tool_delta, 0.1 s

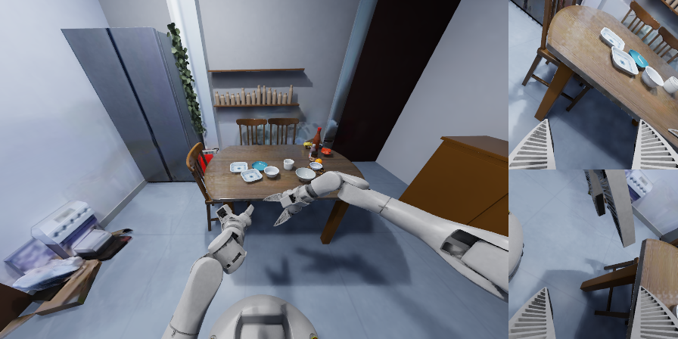R 73 578 477, -62 76 21, -36 -51 78, 119. L -71 578 460, 2 59 80, 78 -51 36, 119. Base. Camera 689, -1 56 83, 100 2 0

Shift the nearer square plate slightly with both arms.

R500500500500500500499 L500500500500500500499 B510500500
